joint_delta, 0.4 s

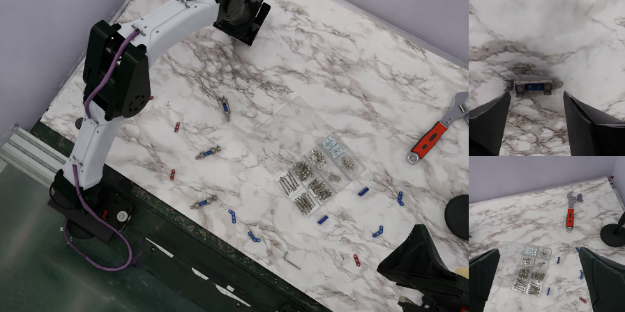R joints 34 45 72 -40 36 17, 238 -249 402, 98 -4 -17, -6 -98 -17, 87. L joints -10 143 124 -46 -4 -8, 552 220 34, 45 -1 -89, -1 -100 1, 58. Camera 149 -12 770, 15 10 -98, 52 -85 -1

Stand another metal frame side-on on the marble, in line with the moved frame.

L502424449511538566501
